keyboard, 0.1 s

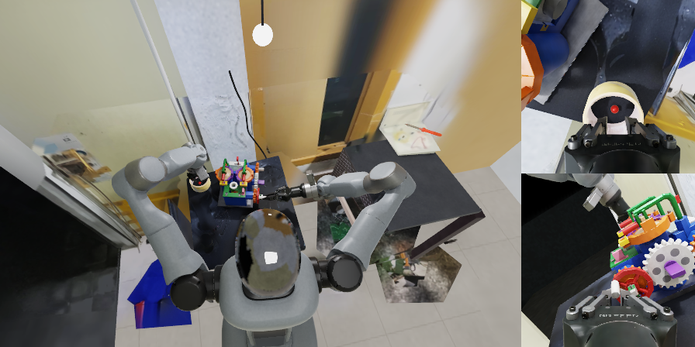R -4 1135 597, -97 22 -7, 5 50 86, 13. L -338 1181 729, -15 96 22, -82 0 -57, 29. Camera 1247, -2 84 54, 100 2 0

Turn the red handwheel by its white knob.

R> d1 r1 w8 x13
